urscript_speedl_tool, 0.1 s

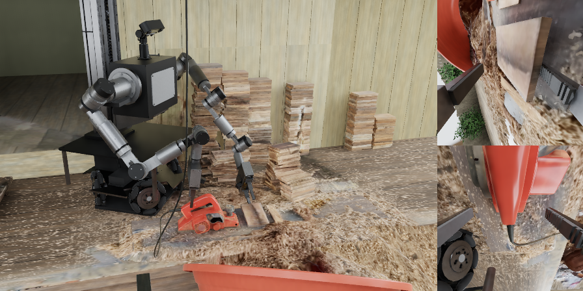R -119 811 1550, -12 99 -1, 12 0 -99, 92. L 155 895 1688, 22 54 -82, -13 84 52, 68. Camera 951, 0 34 94, 100 0 0

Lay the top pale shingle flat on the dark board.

speedl(in_tool([0.000, 0.000, 0.000, 0.00, 0.00, 0.00]), a=5) # right
rq_move(0) # right
speedl(in_tool([0.001, 0.003, 0.027, -0.12, 0.03, -0.06]), a=5) # left
rq_move(0) # left
